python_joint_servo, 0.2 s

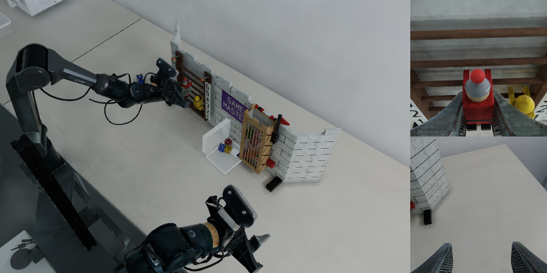R joints -11 32 -42 -3 52 4, 184 -356 293, 79 -21 -57, -27 -96 -1, 53. L joints -32 102 -54 -70 -26 51, 443 141 152, 87 -2 -50, -3 -100 0, 21. Camera -108 -512 1010, 43 43 -79, 70 -71 -1
right.servo_j([-0.200, 0.552, -0.736, -0.053, 0.911, 0.062])
right.gripper.move(0.053)
left.servo_j([-0.567, 1.783, -0.943, -1.218, -0.458, 0.896])
left.gripper.move(0.021)

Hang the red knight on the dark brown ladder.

left.servo_j([-0.553, 1.811, -0.972, -1.205, -0.445, 0.888])
left.gripper.move(0.000)
